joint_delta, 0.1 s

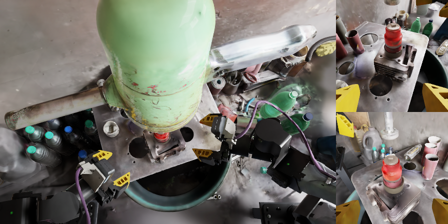R joints 44 71 28 24 -28 -9, 205 -52 177, 27 92 -28, 96 -28 0, 74. L joints -80 21 20 -26 -32 -15, 124 169 173, 66 -65 -39, -71 -71 -1, 64. Camera 28 34 824, 36 0 -93, 1 -100 0

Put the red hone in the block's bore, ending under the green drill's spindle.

R495505504455514488501 L500500500500500500501
